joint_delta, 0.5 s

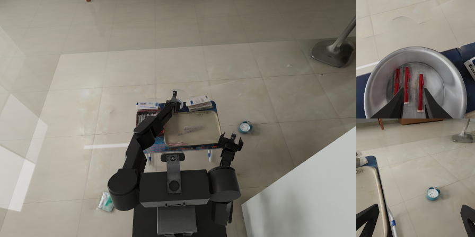R joints 10 4 -16 -110 -5 -11 28, 388 -371 86, 88 -38 -30, -40 -92 0, 99. L joints 63 6 -75 26 67 15 -31, 690 -11 44, 63 -18 -76, -28 -96 0, 23. Camera -197 -27 1294, 52 0 -85, -4 -100 -2

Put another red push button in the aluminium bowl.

R500500500500500500500499 L528433479706488668332501
